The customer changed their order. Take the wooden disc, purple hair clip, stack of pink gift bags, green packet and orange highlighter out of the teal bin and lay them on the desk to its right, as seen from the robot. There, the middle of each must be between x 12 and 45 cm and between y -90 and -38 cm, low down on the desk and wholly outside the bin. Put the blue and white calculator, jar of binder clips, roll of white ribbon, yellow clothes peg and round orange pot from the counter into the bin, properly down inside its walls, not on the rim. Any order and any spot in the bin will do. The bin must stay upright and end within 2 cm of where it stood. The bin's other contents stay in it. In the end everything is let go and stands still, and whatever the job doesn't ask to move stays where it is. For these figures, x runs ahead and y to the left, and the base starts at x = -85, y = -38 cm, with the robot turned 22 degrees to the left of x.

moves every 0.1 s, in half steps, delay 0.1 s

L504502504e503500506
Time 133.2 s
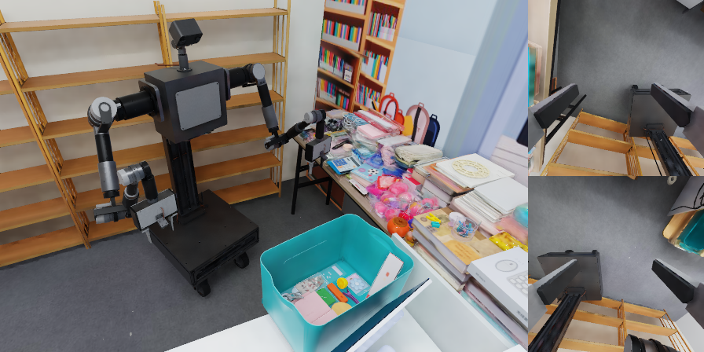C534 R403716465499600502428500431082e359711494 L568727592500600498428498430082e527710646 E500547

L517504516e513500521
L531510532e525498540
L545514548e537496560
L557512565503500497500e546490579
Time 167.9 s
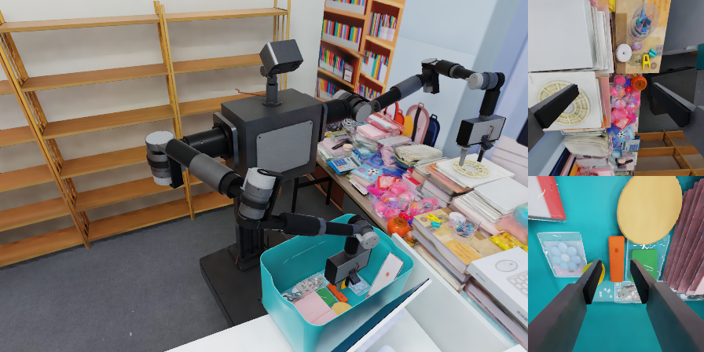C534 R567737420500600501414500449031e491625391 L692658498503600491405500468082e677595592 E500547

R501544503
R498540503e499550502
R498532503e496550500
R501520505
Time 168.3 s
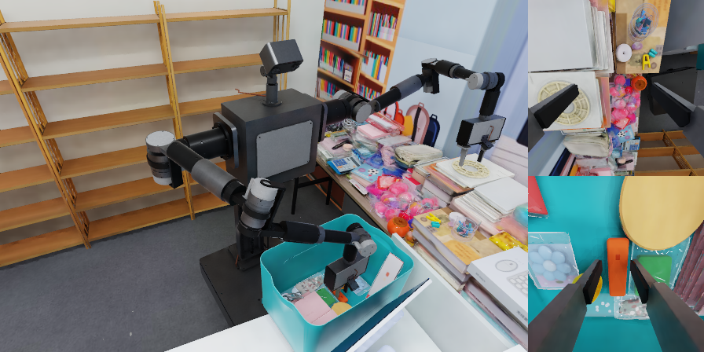C534 R567745421500600500415500448031e492632391 L692658498503600491405500468082e677595592 E500547

R499512502
R499510502
R500510500e496526500
R500506500499498502469e496522500
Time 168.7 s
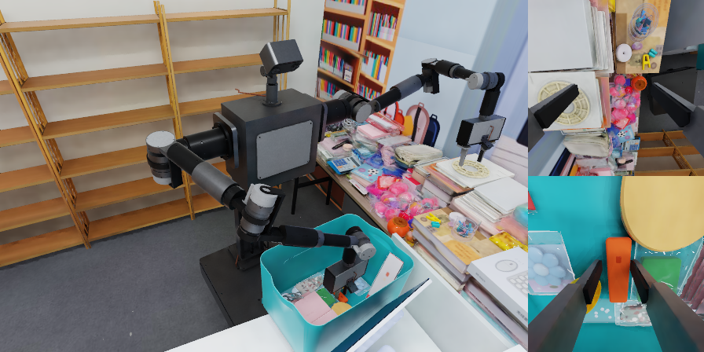C534 R567748421500600500414500448031e491636391 L692658498503600491405500468082e677595592 E500547

R500502504502500501469
R500500500500500500477
R500500500500500500477
R500500500500500500477
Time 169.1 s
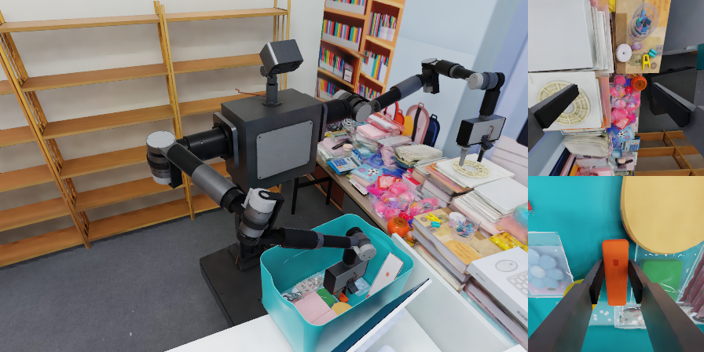C534 R567748421500600500415500448024e491638391 L692658498503600491405500468082e677595592 E500547

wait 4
R500484500
R500466500
R503448499
R501436498
R501408498e487460483
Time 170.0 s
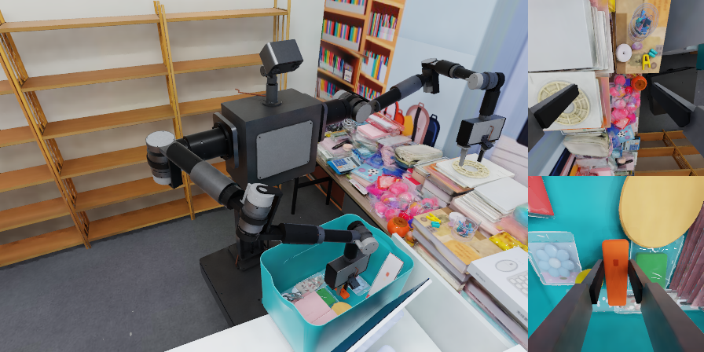C534 R567740421499600500415500448024e490633390 L692658498503600491405500468082e677595592 E500547

R501384498e484448484
R507372500
R505368496
R500366496
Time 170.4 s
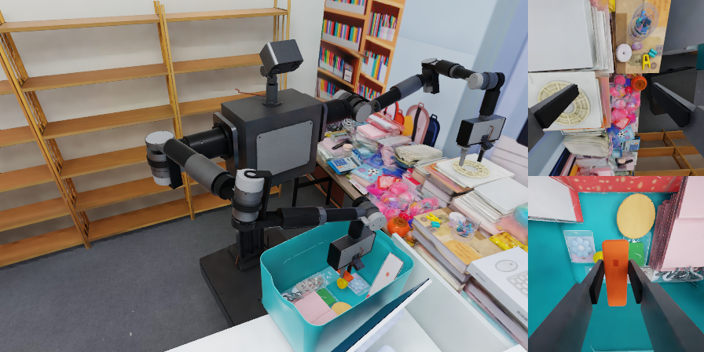C534 R567715421499600500415499448024e487621387 L692658498503600491405500468082e677595592 E500547

R499368495
R475378479
R454388464
R427418446
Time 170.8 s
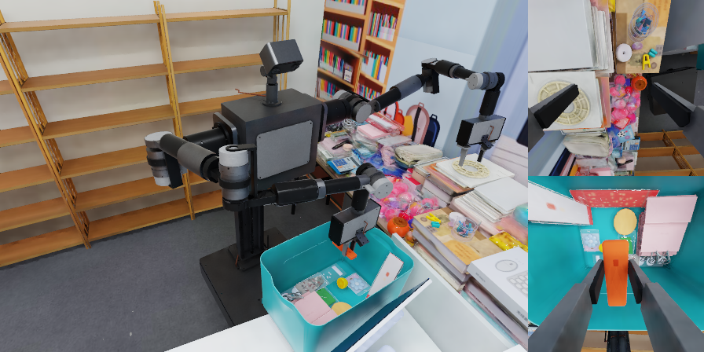C534 R563688418499600500415500448024e481606385 L692658498503600491405500468082e677595592 E500547

R407444429
R395470422
R392490420
R392498420
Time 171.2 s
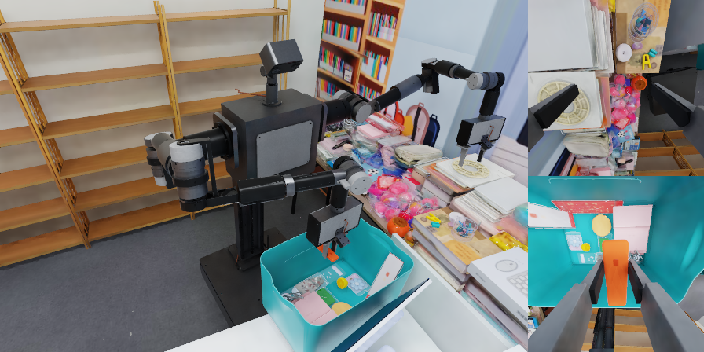C534 R543678404500600500415500448024e460598375 L692658498503600491405500468082e677595592 E500547

R391502422
R388502422
R390502423e372490485
R388504422e371492494
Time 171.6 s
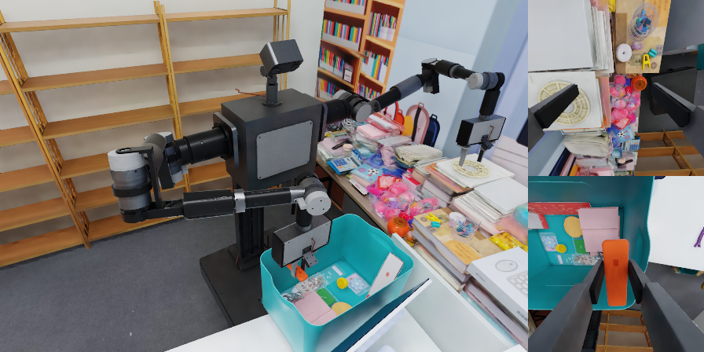C534 R520678388499600500415500447024e434598367 L692658498503600491405500468082e677595592 E500547

R388504422
R390514423
R390522426
R392538432
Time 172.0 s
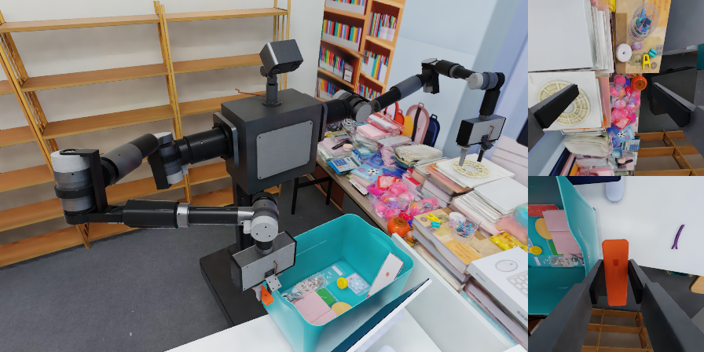C534 R496680372500600500415500447024e408599367 L692658498503600491405500468082e677595592 E500547

R395550434
R399562438
R403572443
R403578448
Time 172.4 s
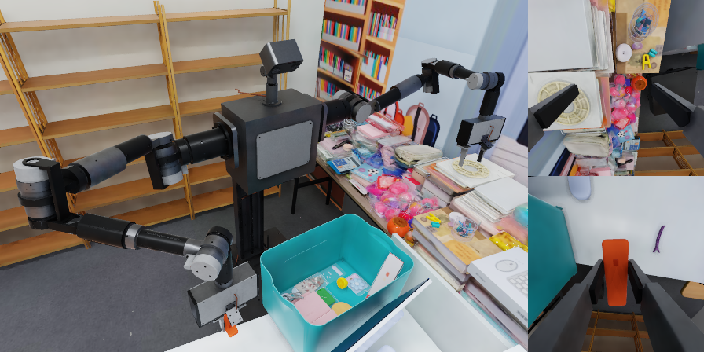C534 R474692358500600500415500447024e388605371 L692658498503600491405500468082e677595592 E500547

R403580448e433524528
R405580449e443520527
R408578448
R408580448
